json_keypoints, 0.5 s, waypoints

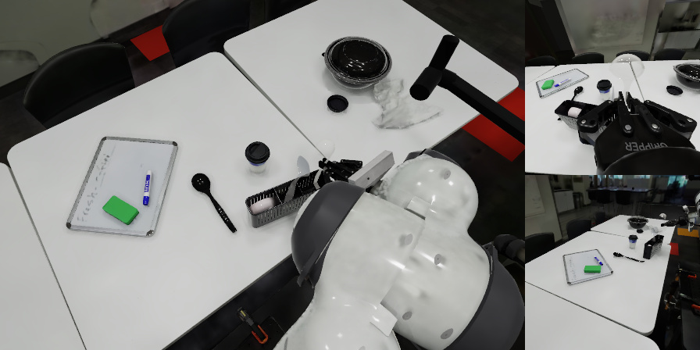R 347 -517 204, 95 1 -30, -1 -100 -7, 12. Camera 74 -67 998, 39 -32 -86, -64 -77 0
{"arm": {"points": [232.5, -518.2, 240.3, 347.0, -500.9, 205.2, 346.8, -532.5, 203.0]}}

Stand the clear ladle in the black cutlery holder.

{"arm": {"points": [233.5, -520.9, 197.9, 349.0, -512.2, 165.0, 348.5, -532.3, 164.2]}}
